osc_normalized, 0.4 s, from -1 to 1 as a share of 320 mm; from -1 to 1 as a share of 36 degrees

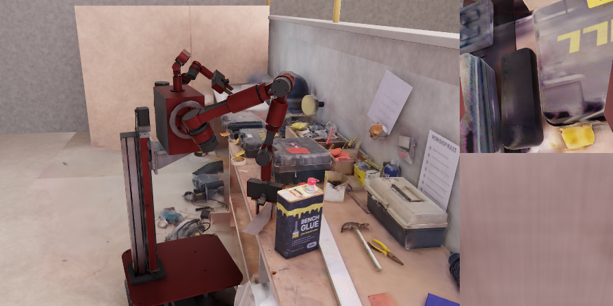R 285 -484 42, 0 0 -100, -68 73 0, 64. L 497 496 383, 78 0 -62, -31 -86 -39, 52. Base. Head -20 38. Camera -418 -1911 901, 33 88 -34, 94 -35 0

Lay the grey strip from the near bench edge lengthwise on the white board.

[0.045, 0.000, 0.085, 0.006, 0.001, 0.070, -0.15, 0.000, 0.000, 0.000, 0.000, 0.000, 0.000, -0.10, 0.000, 0.000, 0.000, 0.000, 0.000]
